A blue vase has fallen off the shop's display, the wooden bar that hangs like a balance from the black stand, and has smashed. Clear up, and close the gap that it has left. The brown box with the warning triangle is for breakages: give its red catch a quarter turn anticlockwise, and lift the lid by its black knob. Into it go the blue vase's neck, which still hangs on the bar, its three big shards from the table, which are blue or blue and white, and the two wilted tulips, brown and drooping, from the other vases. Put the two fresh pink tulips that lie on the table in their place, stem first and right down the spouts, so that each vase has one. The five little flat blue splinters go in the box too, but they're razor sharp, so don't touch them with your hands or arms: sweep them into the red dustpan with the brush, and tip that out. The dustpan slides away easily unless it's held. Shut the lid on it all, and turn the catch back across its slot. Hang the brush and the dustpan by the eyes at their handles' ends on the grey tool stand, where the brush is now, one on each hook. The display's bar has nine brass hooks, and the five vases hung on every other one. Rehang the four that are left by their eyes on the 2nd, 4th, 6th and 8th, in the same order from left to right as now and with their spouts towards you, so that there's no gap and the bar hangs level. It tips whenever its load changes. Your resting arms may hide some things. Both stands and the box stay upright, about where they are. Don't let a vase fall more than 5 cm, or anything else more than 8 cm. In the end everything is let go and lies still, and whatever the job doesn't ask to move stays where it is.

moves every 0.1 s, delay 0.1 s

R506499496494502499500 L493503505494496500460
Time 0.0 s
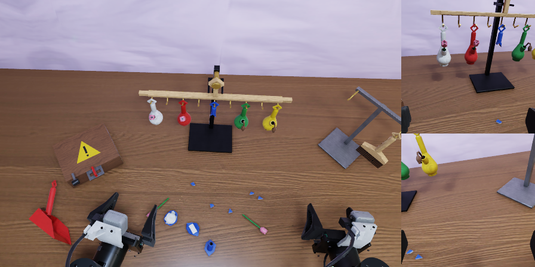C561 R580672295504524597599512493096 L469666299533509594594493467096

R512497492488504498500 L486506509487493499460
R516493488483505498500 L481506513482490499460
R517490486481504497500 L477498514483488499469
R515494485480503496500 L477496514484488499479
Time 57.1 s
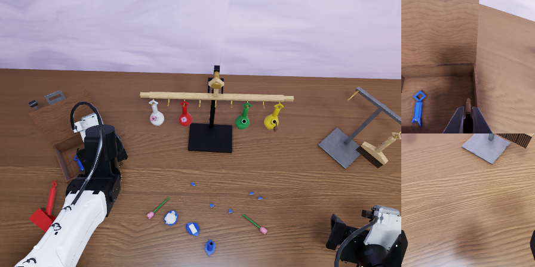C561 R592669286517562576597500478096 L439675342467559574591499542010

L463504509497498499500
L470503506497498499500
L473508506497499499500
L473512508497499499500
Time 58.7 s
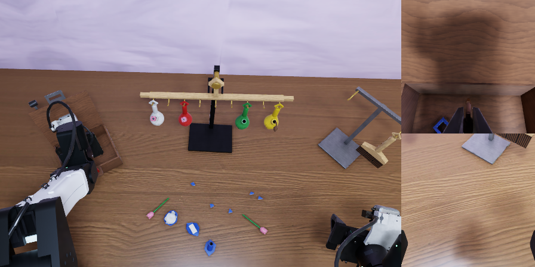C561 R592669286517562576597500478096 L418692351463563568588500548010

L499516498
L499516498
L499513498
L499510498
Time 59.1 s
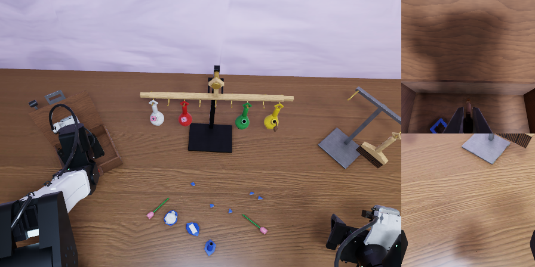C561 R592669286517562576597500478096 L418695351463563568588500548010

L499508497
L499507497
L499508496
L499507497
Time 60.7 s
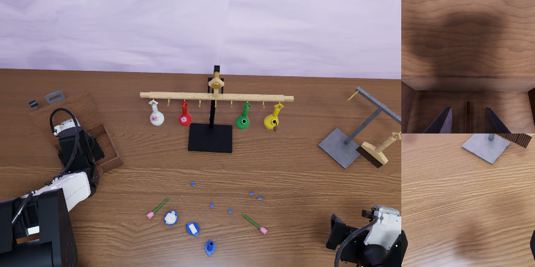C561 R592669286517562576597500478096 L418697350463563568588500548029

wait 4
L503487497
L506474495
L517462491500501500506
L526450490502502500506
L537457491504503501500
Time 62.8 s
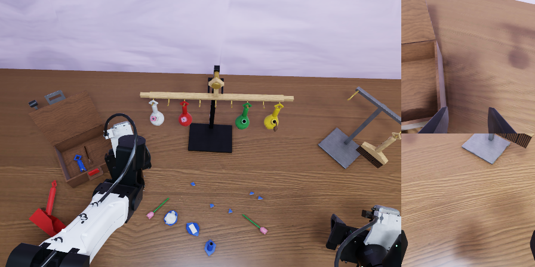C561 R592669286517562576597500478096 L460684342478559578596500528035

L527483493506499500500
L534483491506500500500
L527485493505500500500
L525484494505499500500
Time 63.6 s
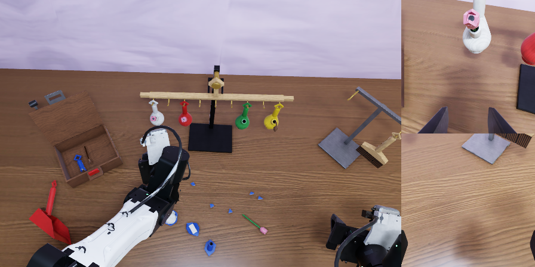C561 R592669286517562576597500478096 L481680337485554583598499518035

L530485502505499500500
L538484503505500500500
L531486502505500499500
L529486502504499500500
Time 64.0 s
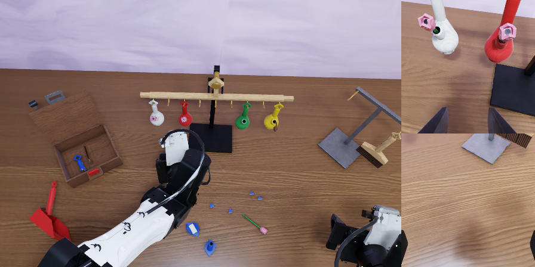C561 R592669286517562576597500478096 L493678337488551585599499514035

L531487502504499500500
L538485504505500500500
L530487503504500500500
L528488503504499500500
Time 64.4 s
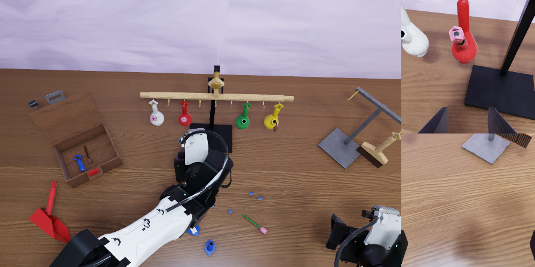C561 R592669286517562576597500478096 L504677337492548587599499510035

L531488504504499501500
L538486505505500501500
L531487502504500500500
L530487502504500500500
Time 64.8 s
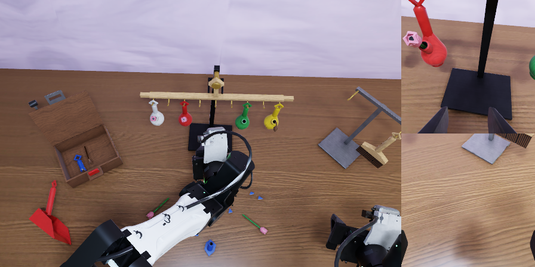C561 R592669286517562576597500478096 L516676338495546589600499506035

L531487503504500501500
L539487505504501501500
L529489503503501501500
L530489502503501501500
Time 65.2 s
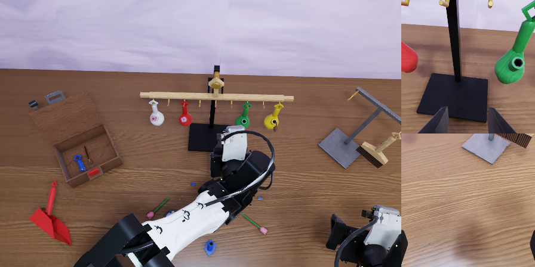C561 R592669286517562576597500478096 L527674339498543590600498503035

L532489502503501502500
L540487504504501502500
L530489502503501502500
L531490500503502502500
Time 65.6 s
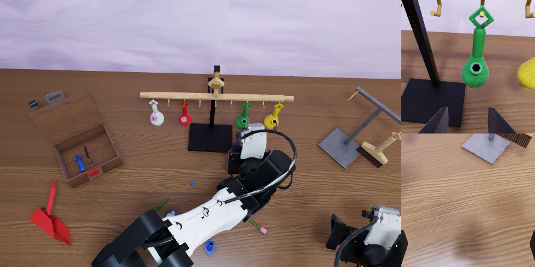C561 R592669286517562576597500478096 L539672340502541591600498499035

L529490501503501503500
L532490503503501503500
L527490503503501503500
L519492499502501503500
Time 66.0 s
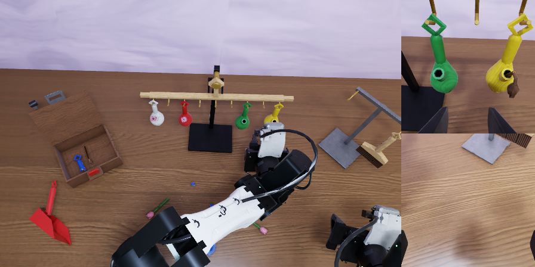C561 R592669286517562576597500478096 L548671342505539592600498496035

L514492499502500503500
L513492500502499503500
L514493500502499502500
L513493499
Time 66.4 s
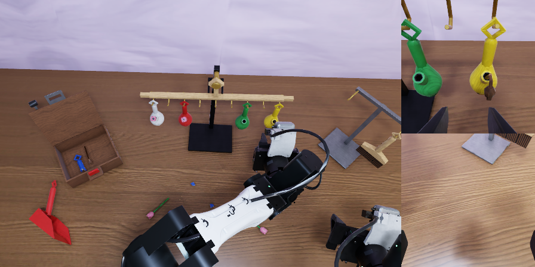C561 R592669286517562576597500478096 L553670342506538592600499494035

L510494499502500502500
L509493499
L509493500
L512492500
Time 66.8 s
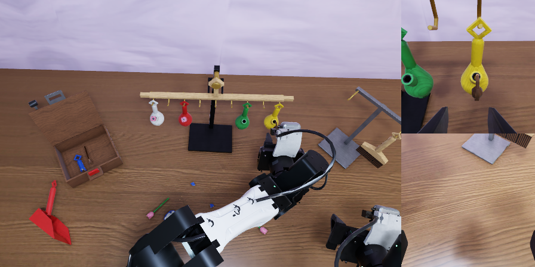C561 R592669286517562576597500478096 L555671342507538592600499493035

L509492499
L505493498
L501495498
L501495498
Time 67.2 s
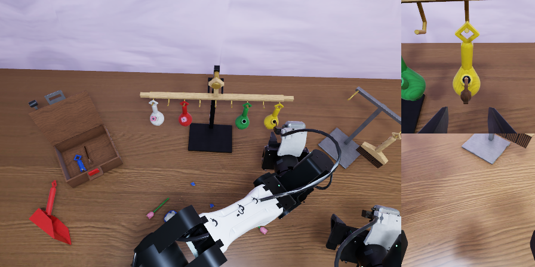C561 R592669286517562576597500478096 L557670342508537593600499492035

L501494498
L501495498
L500497499
hold
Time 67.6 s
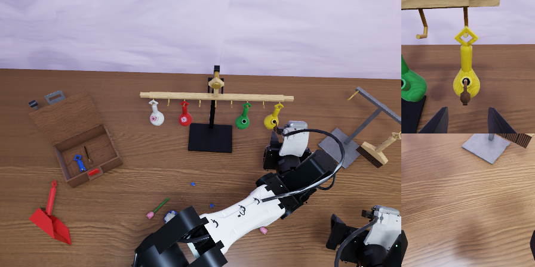C561 R592669286517562576597500478096 L558668342506536593600500493035

hold
hold
hold
hold
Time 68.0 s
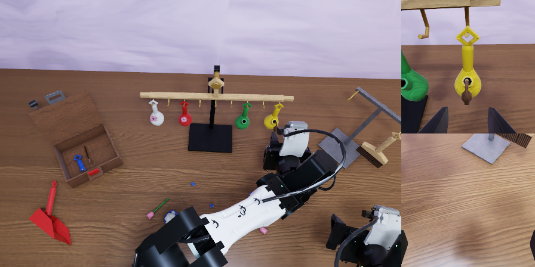C561 R592669286517562576597500478096 L558669342505536593600501494035

L499504507
L496509514
L497513518
L497513521
L498508521
L501502518501502498500
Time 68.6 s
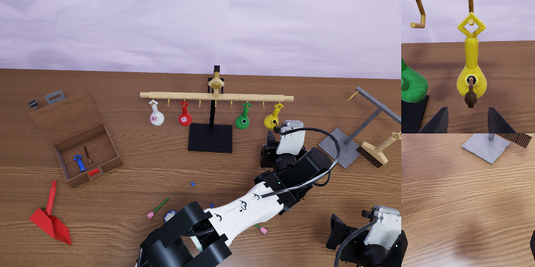C561 R592669286517562576597500478096 L556674346503537593600503495035

L504498515501503497500
L505498514501503497500
L504498510501502498500
L502499507
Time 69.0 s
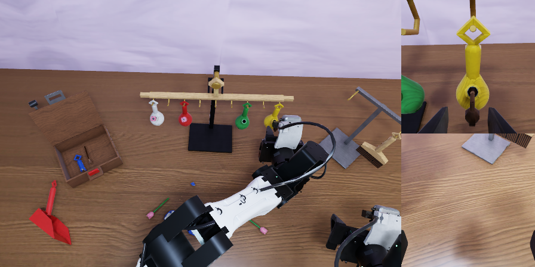C561 R592669286517562576597500478096 L557674350504536593600503495035

L502499505
L502499504
L501499504
L501499504
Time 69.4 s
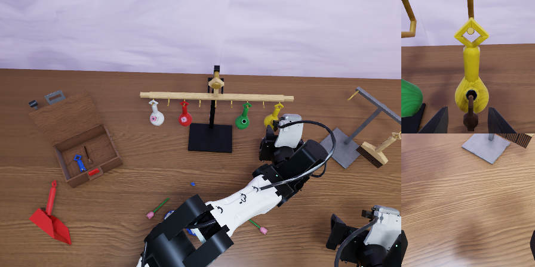C561 R592669286517562576597500478096 L557674350504536593600503494035

L501499503500502498472
L500500502500501498472
L500500501500501499487
hold
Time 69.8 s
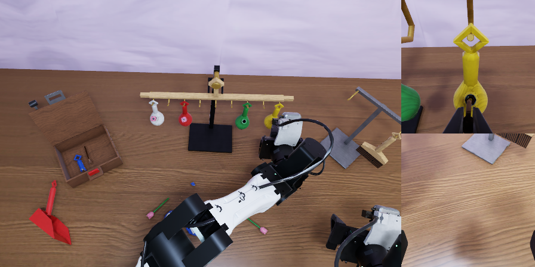C561 R592669286517562576597500478096 L557674351506536593600501493010

hold
L499502499
L499502499
L498502499
L500498496
L502495493
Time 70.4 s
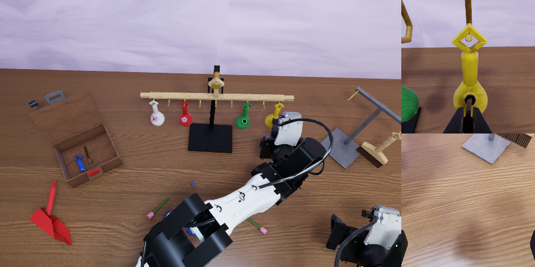C561 R592669286517562576597500478096 L558674351507536593600500493010

L502490492
L502487490
L501482491
L501477490
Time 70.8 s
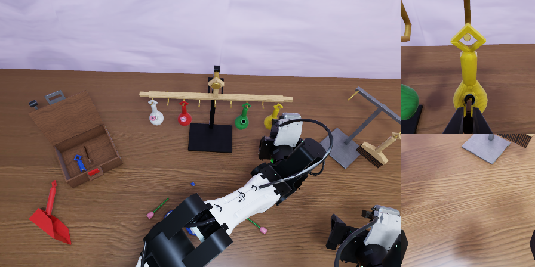C561 R592669286517562576597500478096 L557675351506537593600502493010

L501472489
L501466488
L501460487502499497500
L501456487503499496500
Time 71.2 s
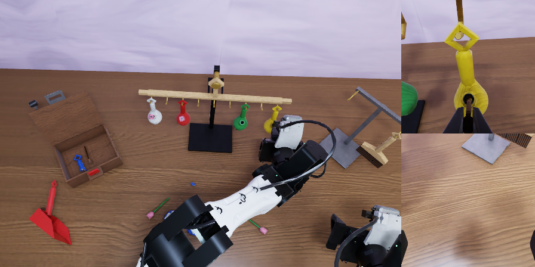C561 R592669286517562576597500478096 L557675349506539592600505492010

L500454486503499496500
L500454486503498495500
L500454486503498496500
L499454487503498496500
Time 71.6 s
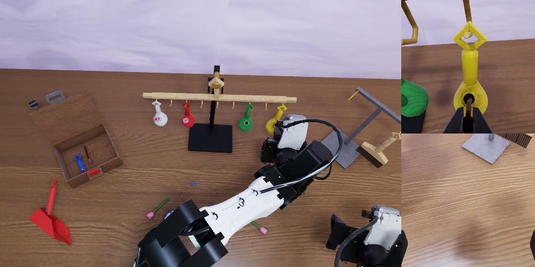C561 R592669286517562576597500478096 L558669346506540592599505491010

L499459490504498496500
L499463492504498495500
L499467494504498495500
L499469495504498495500
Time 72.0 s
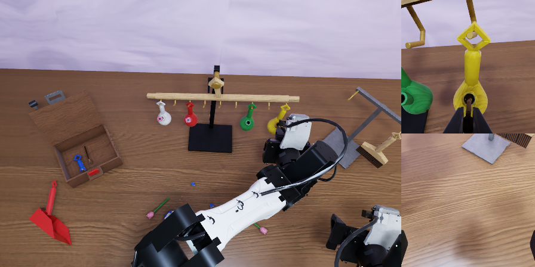C561 R592669286517562576597500478096 L557667344506540592599505491010

L500469495504498495500
L500469495504498495500
L500471496504498495500
L500478498503498496500
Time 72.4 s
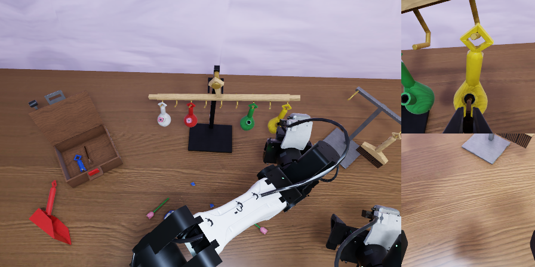C561 R592669286517562576597500478096 L558662343507538592600503492010

L499490500
L499502501
L499509501
L500509501
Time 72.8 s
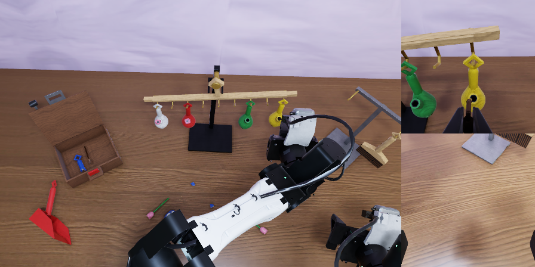C561 R592669286517562576597500478096 L557657343506535593600500494010

L500508501
L501507500
L501507500
L501507500
